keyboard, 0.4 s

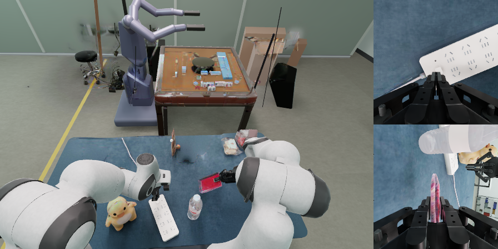R 205 944 514, -82 58 -5, -58 -82 -3, 13. L -120 979 443, 7 100 -1, 6 -1 -100, 2. Camera 1081, 3 71 70, 100 -4 0

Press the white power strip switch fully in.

R> d31 f10 s35 x13 L> f26 s7 j3 x1
